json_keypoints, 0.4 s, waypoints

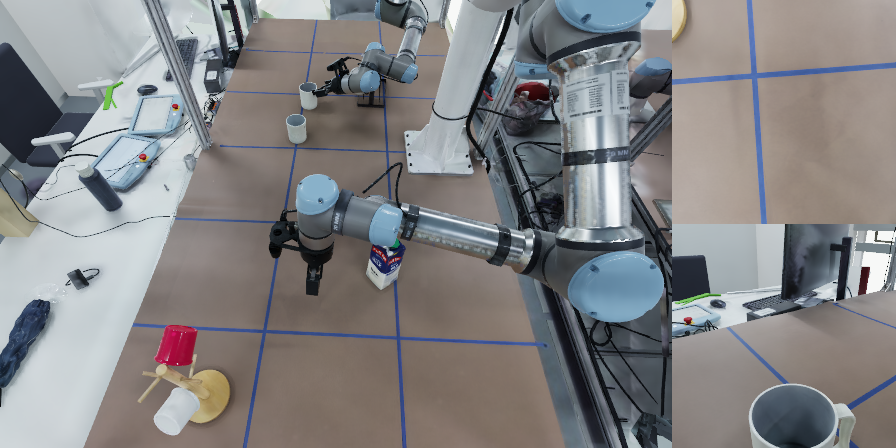R 511 -280 120, 72 -53 -45, -60 -80 0, 87. L 446 732 252, 4 3 -100, -7 -100 -4, 88. Camera 384 1125 1028, 2 -58 -81, -100 -4 0
{"right": {"points": [425.2, -216.2, 174.2, 543.2, -236.6, 120.0, 479.4, -322.8, 119.5]}, "left": {"points": [441.2, 727.7, 371.7, 442.5, 678.0, 249.9, 450.2, 785.2, 253.7]}}

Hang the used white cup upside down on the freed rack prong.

{"right": {"points": [440.0, -225.4, 68.2, 568.4, -252.4, 58.5, 505.0, -339.4, 58.6]}}
